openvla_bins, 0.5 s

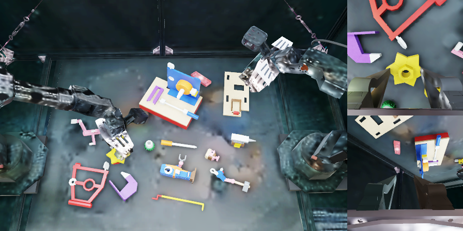R 203 -121 882, -49 0 87, -62 70 -35, 32. L -177 115 986, 3 64 77, -63 -59 51, 54. Camera 961, 1 -45 -89

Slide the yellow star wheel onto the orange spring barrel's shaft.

128 128 128 128 128 128 148 128 128 128 128 128 127 0
